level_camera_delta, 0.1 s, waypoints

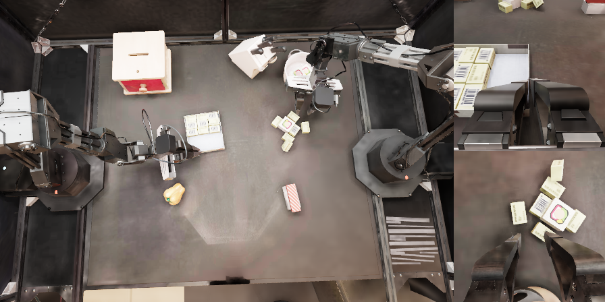R 230 865 312, -9 86 -51, -100 -9 2, 27. L -88 890 196, 90 42 13, 15 -1 -99, 1. Camera 917, 0 98 22, 100 0 0

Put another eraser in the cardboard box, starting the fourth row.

R510503498495495499499 L500500500501500501499
